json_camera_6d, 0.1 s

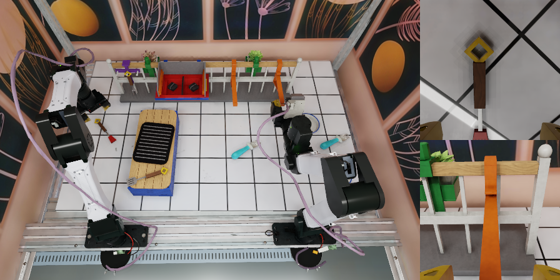R 263 -130 961, 0 -82 57, 100 0 0, 48. L -429 -101 1037, -3 41 91, 75 -59 29, 55. Camera 945, 0 -48 -88
{"right": {"position": [0.263, -0.130, 0.961], "rotation": [-0.005, -0.569, -0.822, 1.000, -0.005, -0.002], "gripper": 0.048}, "left": {"position": [-0.429, -0.101, 1.037], "rotation": [-0.661, -0.693, 0.288, 0.750, -0.595, 0.290], "gripper": 0.055}}

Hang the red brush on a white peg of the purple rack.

{"right": {"position": [0.263, -0.130, 0.961], "rotation": [-0.005, -0.570, -0.822, 1.000, -0.005, -0.003], "gripper": 0.048}, "left": {"position": [-0.431, -0.088, 1.037], "rotation": [-0.674, -0.646, 0.357, 0.739, -0.592, 0.323], "gripper": 0.056}}
